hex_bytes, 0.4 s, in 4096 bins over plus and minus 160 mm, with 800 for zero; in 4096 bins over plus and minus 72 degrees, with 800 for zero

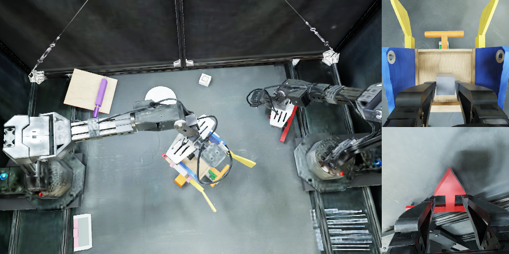R 329 960 346, 20 97 -11, 43 2 90, 42. L 8 794 191, 21 96 -18, -68 1 -74, 28. Camera 981, -1 95 32, 100 1 0

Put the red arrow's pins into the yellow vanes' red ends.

7FC7FA8068008008006FE800800800800800800FFF
